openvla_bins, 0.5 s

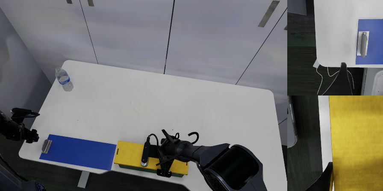R 85 261 850, 0 44 90, 16 -89 43, 91. L -479 177 866, 1 45 89, 99 13 -8, 59. Camera 958, 0 -52 -85

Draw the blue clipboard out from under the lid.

128 128 129 128 128 128 200 128 128 128 128 128 128 154
